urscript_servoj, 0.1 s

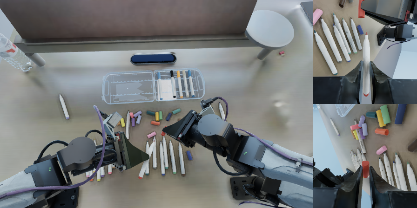R joints 55 76 30 10 5 87, 194 -48 90, 53 61 -59, -29 -52 -80, 11. L joints -60 68 21 23 11 -65, 115 33 114, 28 -87 -40, -20 -46 87, 11. Camera 80 4 646, 35 -3 -94, -5 -100 1
servoj([0.9582, 1.3180, 0.5205, 0.1690, 0.0856, 1.5113]) # right
rq_move(223) # right
servoj([-1.0390, 1.1895, 0.3678, 0.4067, 0.1990, -1.1428]) # left
rq_move(224) # left

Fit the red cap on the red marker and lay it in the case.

servoj([1.0128, 1.3337, 0.5218, 0.2890, 0.1382, 1.5536]) # right
rq_move(255) # right
rq_move(255) # left
